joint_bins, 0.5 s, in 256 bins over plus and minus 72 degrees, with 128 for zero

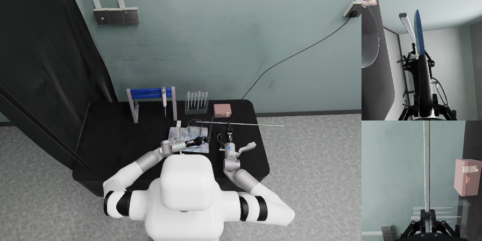R joints 2 46 -34 -109 135 -42 12, 515 -259 173, 100 -4 1, 1 1 -100, 8. L joints -30 25 56 -87 -114 27 -11, 409 -127 180, 27 -96 2, -11 -1 99, 23. Camera -136 5 1222, 54 2 -84, 3 -100 0

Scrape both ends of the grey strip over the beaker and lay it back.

128 128 128 128 128 128 128 8 131 134 123 126 128 133 125 46
